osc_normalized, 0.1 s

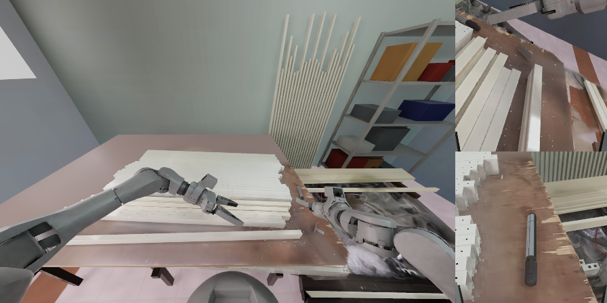R 459 -398 83, 73 -16 -67, -21 -98 0, 119. L 371 -16 132, -13 -87 -47, -91 -8 41, 118. Base. Camera 52 26 652, 84 0 -54, 0 -100 0

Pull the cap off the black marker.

[0.028, -0.009, -0.019, 0.025, 0.047, 0.000, -0.21, 0.000, 0.000, 0.000, 0.000, 0.000, 0.000, -0.97, 0.000, 0.000, 0.000]
